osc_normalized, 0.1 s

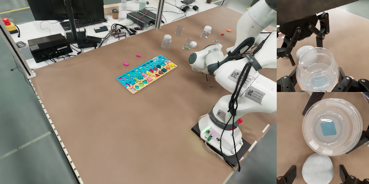R 204 33 18, 0 0 -100, 96 27 0, 87. L 201 112 40, -38 -77 -50, -90 44 0, 77. Camera -45 1146 775, 48 -46 -75, -62 -78 8

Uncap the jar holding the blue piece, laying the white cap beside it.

[0.000, 0.000, 0.000, 0.000, 0.000, 0.000, -0.99, 0.000, 0.000, 0.000, 0.000, 0.000, 0.000, 0.17]
